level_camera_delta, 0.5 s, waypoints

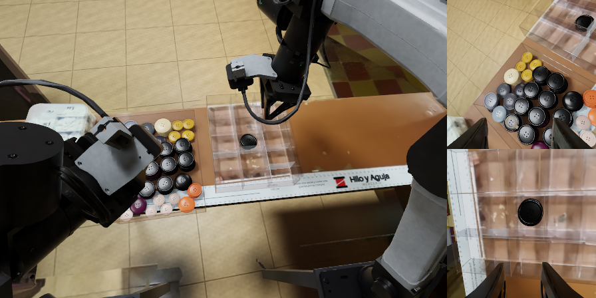R 112 422 285, -16 97 -20, -12 18 98, 28. L -119 353 148, 27 63 73, 71 38 -60, 47. Camera 558, 5 91 42, 100 -5 0

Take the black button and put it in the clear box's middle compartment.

R503482502504499502501 L500500500500500500501
